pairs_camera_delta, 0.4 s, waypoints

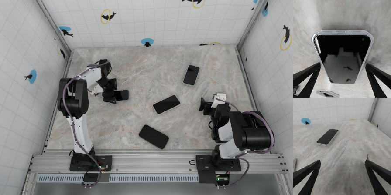R 343 11 994, 5 -64 77, 100 6 -1, 93. L -188 -13 1094, 25 47 84, -5 -87 50, 93. Camera 951, -5 -49 -87

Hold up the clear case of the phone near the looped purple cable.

R: position x=+0 y=+0 z=+0 | L: position x=+0 y=+3 z=+3 rotation rx=-0.1 ry=+0.0 rz=+0.0 grip=-40
